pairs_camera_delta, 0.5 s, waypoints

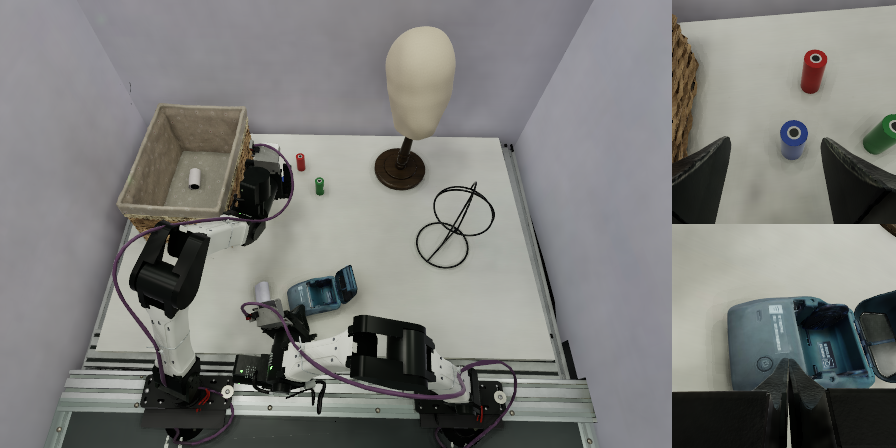R -85 200 966, 5 -74 67, 90 -26 -36, 0. L -164 -133 1099, 12 -69 71, 99 12 -5, 64. Camera 991, 0 -51 -86

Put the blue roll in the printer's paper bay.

R: position x=+3 y=+19 z=+22 rotation rx=-6.1 ry=+0.9 rz=-0.5 | L: position x=+10 y=+17 z=+24 rotation rx=+3.7 ry=+2.2 rz=+1.9 grip=+1
